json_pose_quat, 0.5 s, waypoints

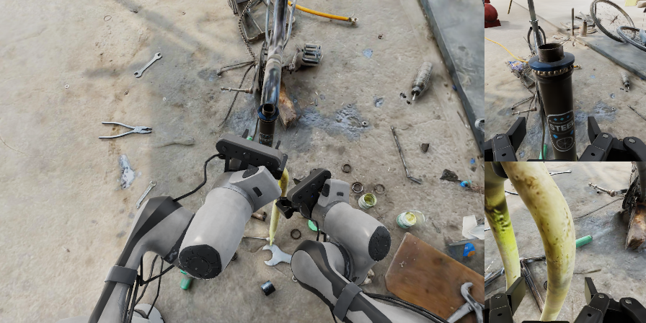R 464 -94 323, 48 52 -71, 72 -69 -1, 70. L 494 -4 571, 87 -18 -47, -21 -98 0, 75. Camera 163 -11 1253, 37 6 -93, 16 -99 0
{"right": {"position": [0.464, -0.094, 0.323], "rotation": [0.155, -0.850, -0.362, -0.350], "gripper": 0.070}, "left": {"position": [0.494, -0.004, 0.571], "rotation": [0.053, 0.851, -0.092, 0.514], "gripper": 0.075}}

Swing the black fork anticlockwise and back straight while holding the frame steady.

{"right": {"position": [0.480, -0.080, 0.305], "rotation": [0.152, -0.848, -0.367, -0.350]}, "left": {"position": [0.516, -0.009, 0.560], "rotation": [0.054, 0.852, -0.092, 0.513]}}
